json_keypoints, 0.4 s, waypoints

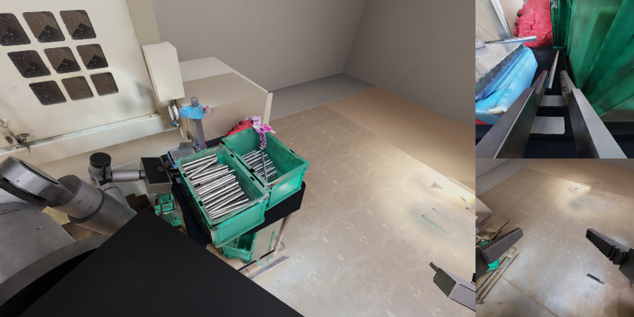R 665 -388 -30, 76 2 -65, 0 -100 -4, 92. L 521 525 32, 82 -42 -40, -46 -89 -1, 18. Base. Head 33 42. Camera 132 30 644, 62 40 -67, 54 -84 0
{"right": {"points": [573.5, -390.1, 47.8, 665.0, -331.6, -27.9, 664.5, -443.5, -32.2]}, "left": {"points": [422.8, 575.4, 80.1, 511.9, 508.2, 32.0, 529.5, 542.1, 32.5]}, "base": [0.0, 0.0, 0.000], "head": [0.574, 0.732]}

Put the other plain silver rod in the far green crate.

{"right": {"points": [573.5, -389.9, 47.8, 665.0, -331.5, -28.1, 664.3, -443.4, -32.4]}, "left": {"points": [424.9, 576.5, 77.2, 512.1, 507.8, 27.9, 530.1, 541.3, 27.7]}, "head": [0.572, 0.732]}
